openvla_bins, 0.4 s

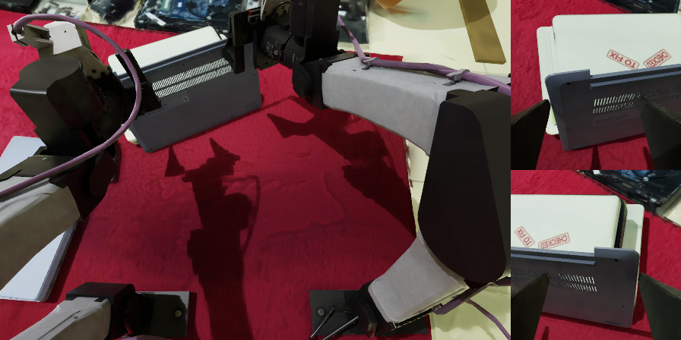R -25 -257 520, -63 -57 52, 78 -47 42, 87. L -246 -151 474, -21 -76 62, 95 -30 -3, 87. Camera 555, 1 -42 -91

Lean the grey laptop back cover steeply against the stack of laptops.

129 128 126 140 123 131 255 131 127 121 142 125 134 255
